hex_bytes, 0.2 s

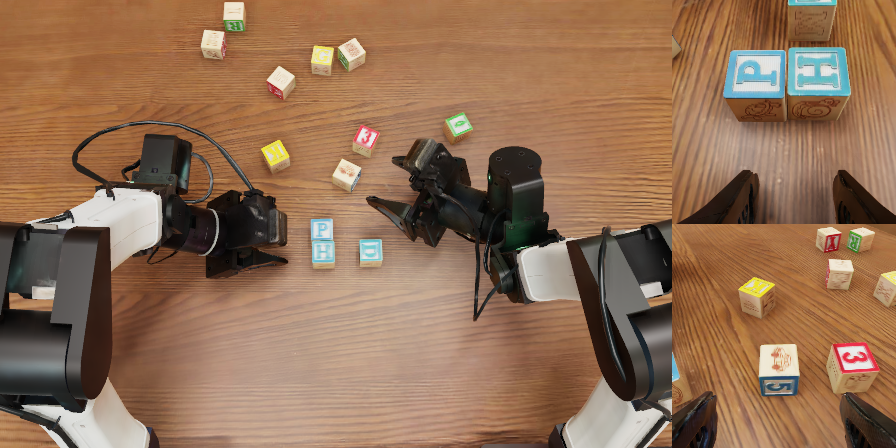R 71 828 330, -81 36 47, 50 0 86, 61. L -75 870 256, 77 64 3, 3 0 -100, 33. Camera 893, 0 95 31, 100 0 0

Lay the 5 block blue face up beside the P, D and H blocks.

7EC80983B7FB80B7E75D87F18008417F3804807AAE
